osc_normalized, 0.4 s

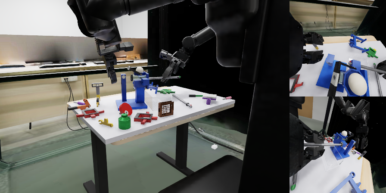R 398 -3 128, -28 85 -44, 56 -23 -79, 12. L 540 250 131, 44 -27 -86, -88 8 -47, 23. Camera -407 690 313, 79 -55 -26, -57 -82 0

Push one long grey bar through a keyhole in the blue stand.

[0.005, 0.001, -0.001, -0.002, -0.002, -0.009, 0.13, -0.054, -0.061, 0.253, 0.046, 0.000, -0.092, 0.41]
